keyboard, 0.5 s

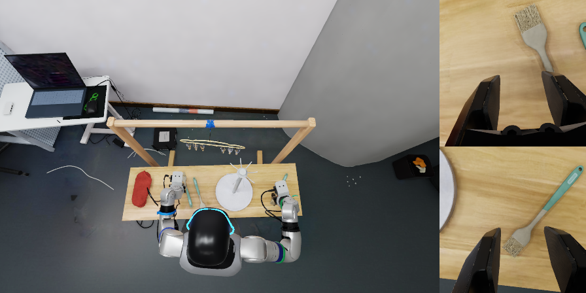R 301 1046 159, -4 87 49, 98 -7 21, 40. L -209 1097 209, -11 90 42, 99 13 -1, 40. Camera 1161, 1 93 37, 100 -1 0

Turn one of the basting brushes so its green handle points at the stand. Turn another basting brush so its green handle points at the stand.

R> d8 f11 w6 k6 e12 j1 x1 L> d51 w12 k9 q7 l4 x1
